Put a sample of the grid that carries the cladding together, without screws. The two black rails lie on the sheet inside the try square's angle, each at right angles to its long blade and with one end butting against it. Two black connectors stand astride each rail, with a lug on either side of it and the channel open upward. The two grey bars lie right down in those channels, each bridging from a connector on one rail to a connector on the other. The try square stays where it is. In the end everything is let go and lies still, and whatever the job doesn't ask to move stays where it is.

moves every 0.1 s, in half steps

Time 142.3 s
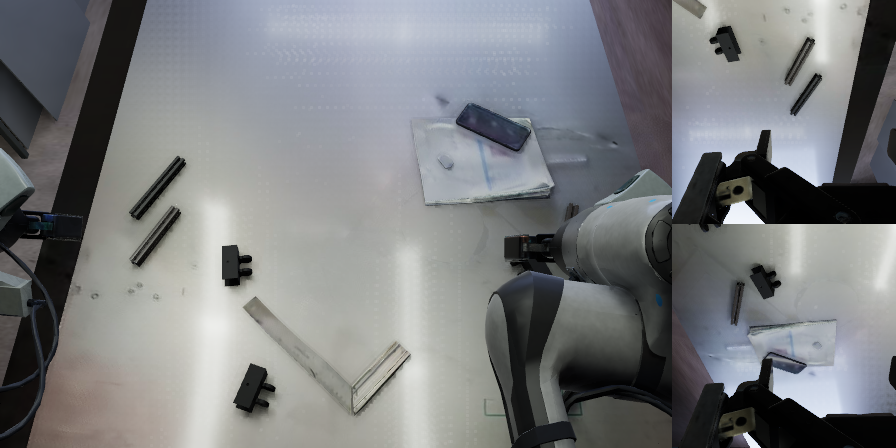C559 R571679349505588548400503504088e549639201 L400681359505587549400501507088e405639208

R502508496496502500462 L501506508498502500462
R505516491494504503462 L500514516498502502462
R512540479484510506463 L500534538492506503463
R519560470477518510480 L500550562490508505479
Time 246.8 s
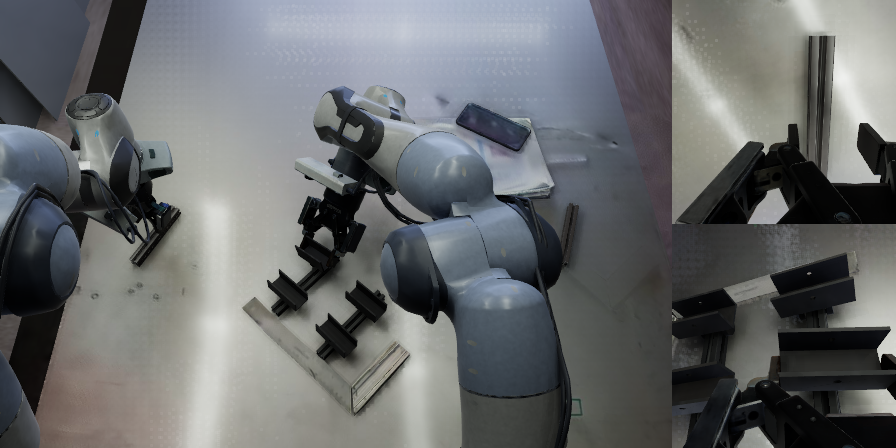C559 R488766390461561431432531566076e540665337 L405764410500600500411500546050e410627317

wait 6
R500502500
R504504498
R504506496500502500490
R506506495
R504506496502504502490
R502504496
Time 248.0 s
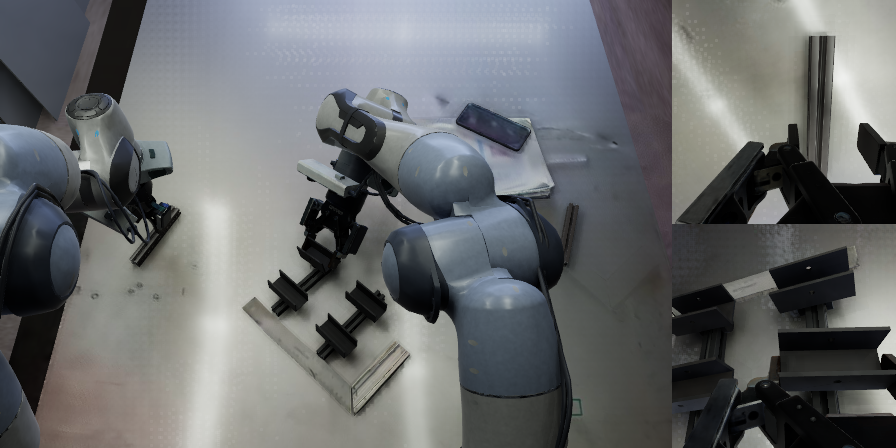C559 R489767390460562432433531567076e540665337 L405764410500600500411500546050e410627317

R499502494504504504490
R497500494505502506490
R497500494507502509490
R497502492509502511490
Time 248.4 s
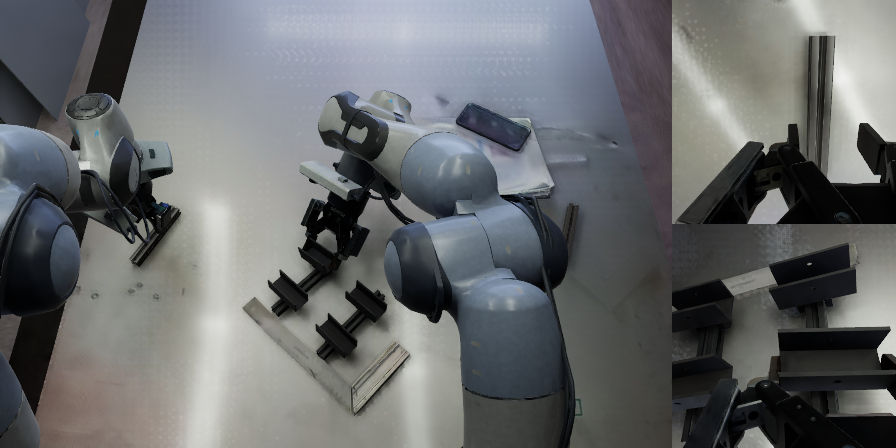C559 R490768390459562434432528568076e541663336 L405764410500600500411500546050e410627317

R497502492511502513490
R495504492514502515490
R495504492516502517490
R493504493518502518490
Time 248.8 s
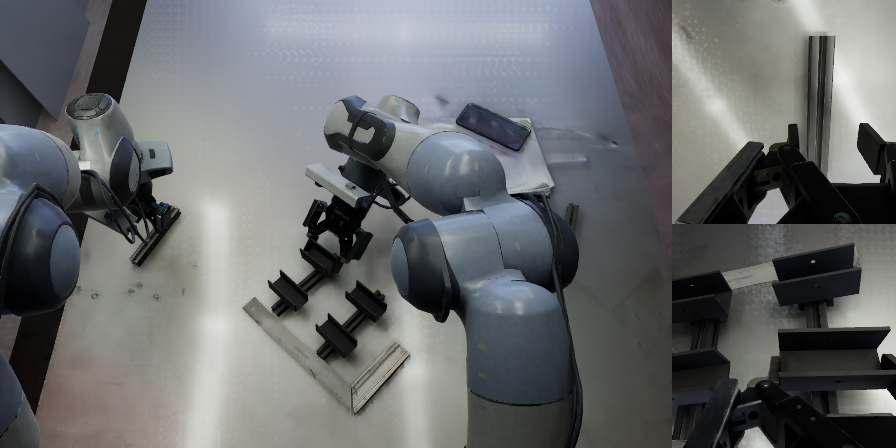C559 R490769389455564438430518569076e543659335 L405764410500600500411500546050e410627317

R493504495518500518490
R491504495518498518490
R490502497516498517490
R490500499514496517490
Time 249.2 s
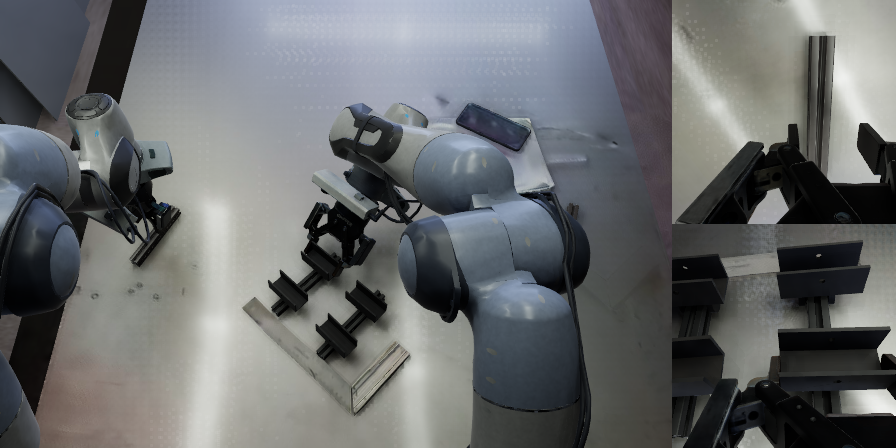C559 R490770389451565442428507569076e544656334 L405764410500600500411500546050e410627317

R490496499511498513490
R492496501507498509490
R492496501505500508490
R490496501503500506490
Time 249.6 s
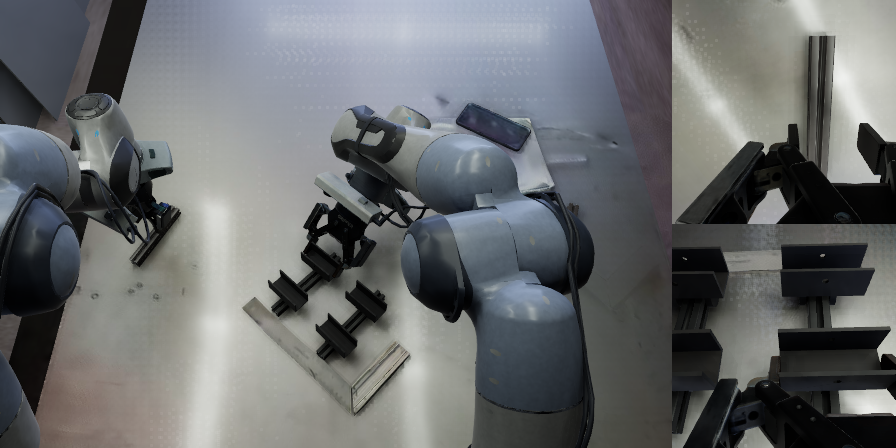C559 R490770389449565443426502568076e545655333 L405764410500600500411500546050e410627317

R492496501
R492496501
R492496501
R494496501
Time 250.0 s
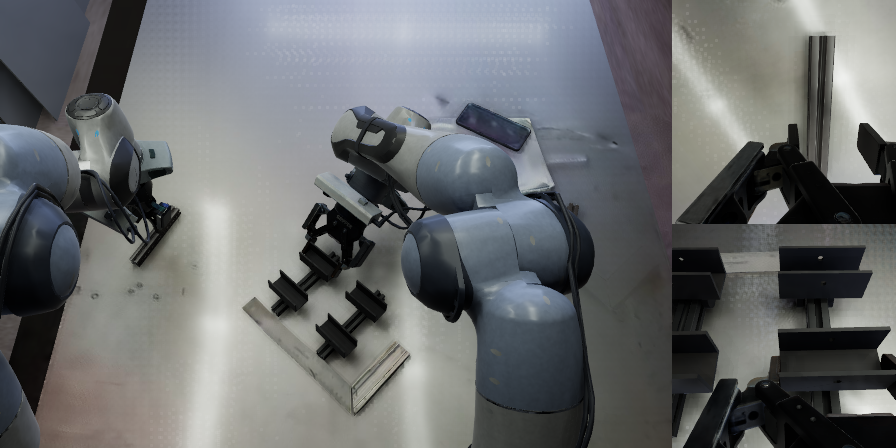C559 R489770389448564444427500568076e545655333 L405764410500600500411500546050e410627317

R498496500
R500496500
hold
hold
hold
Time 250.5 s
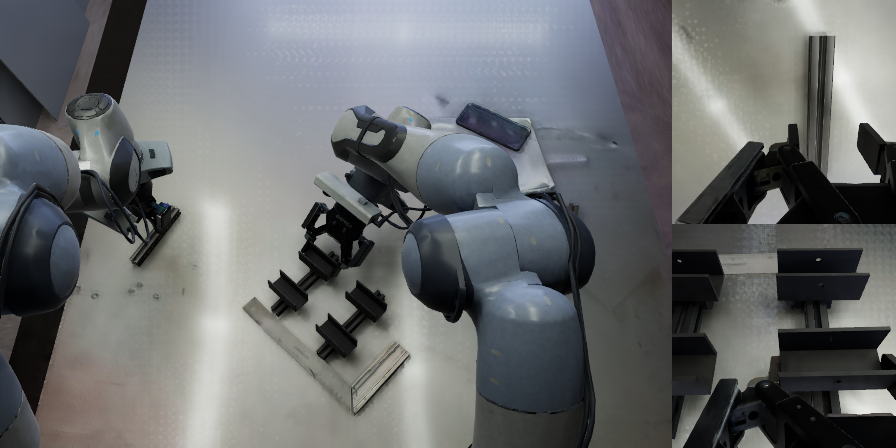C559 R489770389448564444427500568076e545655333 L405764410500600500411500546050e410627317

hold
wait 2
R500500500500500500514 L500502500
R500500500500500500511 L500504502
R500500500500500500511 L500510502
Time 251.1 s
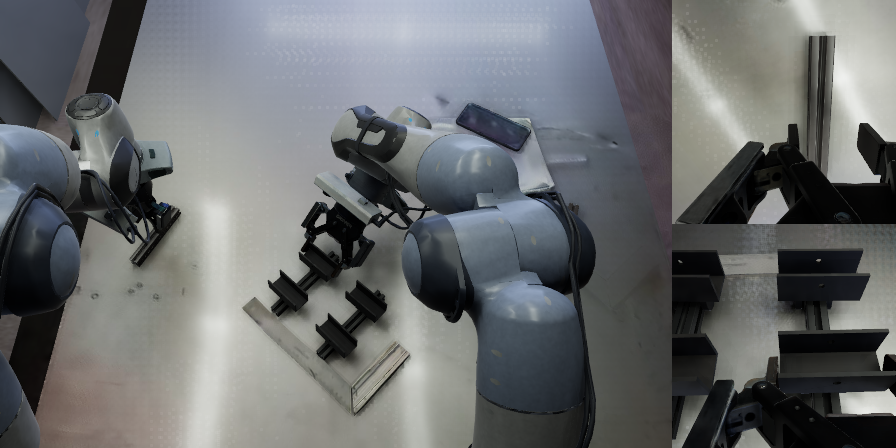C559 R489770389448564444427500568080e545655333 L405764410500600500411500546050e410627317

R500500500500500500508 L502516502
L502522502
L502526504
R502494502 L501530506
